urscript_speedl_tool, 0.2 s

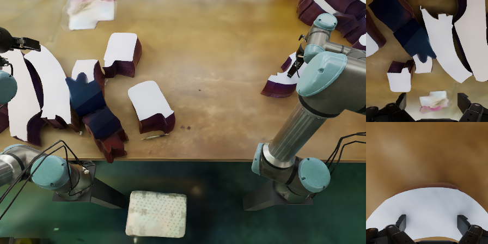R 532 995 724, 0 100 1, -65 1 -76, 88. L -539 647 572, 1 86 51, -100 0 4, 88. Camera 1095, -1 91 41, 100 1 0

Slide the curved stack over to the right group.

speedl(in_tool([0.049, -0.035, 0.001, 0.00, 0.00, 0.00]), a=5) # right
rq_move(1) # right
speedl(in_tool([0.000, 0.000, 0.000, 0.00, 0.00, 0.00]), a=5) # left
rq_move(0) # left
